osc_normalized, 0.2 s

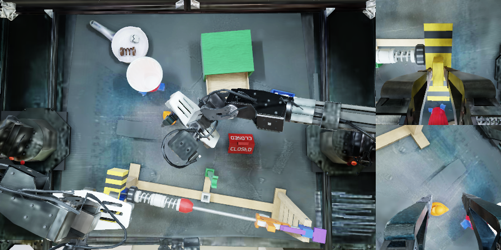R 27 37 164, -23 65 -72, 67 65 37, 38. L -133 168 245, -9 1 -100, 16 99 0, 13. Camera -9 -22 846, 7 2 -100, 1 -100 -2

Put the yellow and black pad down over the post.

[0.177, -0.114, -0.153, -0.078, 0.258, -0.320, -0.40, 0.000, -0.002, -0.058, 0.000, 0.000, 0.000, 1.00]
